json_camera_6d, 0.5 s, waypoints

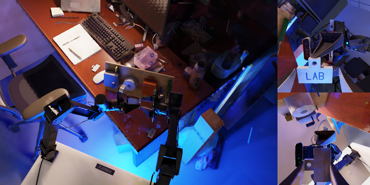R 16 53 1205, -85 -20 49, -6 96 28, 44. L -3 56 1208, 99 -8 -13, -10 28 -95, 73. Camera 1244, 0 -51 -86
{"right": {"position": [0.016, 0.053, 1.205], "rotation": [0.527, -0.213, 0.823, -0.057, 0.957, 0.284], "gripper": 0.044}, "left": {"position": [-0.003, 0.056, 1.208], "rotation": [-0.111, -0.956, -0.270, -0.098, 0.281, -0.955], "gripper": 0.073}}

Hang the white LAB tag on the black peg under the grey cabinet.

{"right": {"position": [0.016, 0.053, 1.205], "rotation": [0.527, -0.213, 0.823, -0.057, 0.957, 0.285], "gripper": 0.000}, "left": {"position": [-0.002, 0.057, 1.212], "rotation": [-0.108, -0.957, -0.268, -0.090, 0.278, -0.956], "gripper": 0.068}}
